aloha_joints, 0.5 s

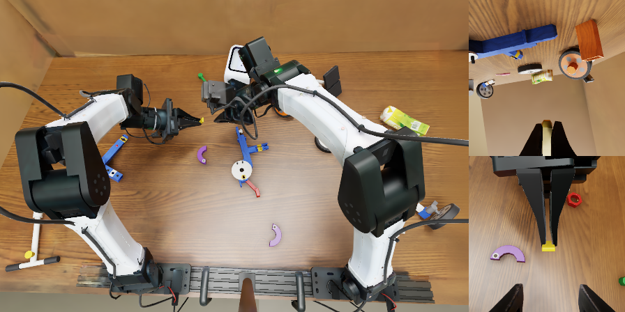R joints 29 119 100 -41 -36 -59, 399 84 178, 9 71 -70, 98 7 20, 40. L joints 8 116 77 -43 60 -87, 402 153 124, 17 -86 -48, 98 9 18, 6. Camera 42 6 748, 38 5 -92, 2 -100 -5
[0.133, 2.032, 1.347, -0.758, 1.050, -1.515, 0.06, 0.504, 2.078, 1.747, -0.723, -0.628, -1.034, 0.39]

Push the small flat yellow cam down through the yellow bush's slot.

[0.133, 2.032, 1.347, -0.758, 1.050, -1.515, 0.00, 0.552, 2.124, 1.787, -0.706, -0.581, -0.997, 0.39]
